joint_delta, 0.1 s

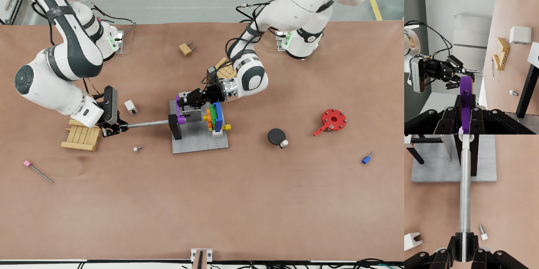R joints 11 9 8 -126 26 136 -97, 513 -292 176, -4 33 -94, 99 12 0, 26. L joints -33 33 -14 -123 -148 116 -103, 417 -70 177, 28 -96 -2, -11 -2 -99, 16. Camera 827 30 932, -34 -2 -94, 0 100 -2

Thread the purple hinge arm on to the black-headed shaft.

R500500500500500500500474 L497504496509490513521484
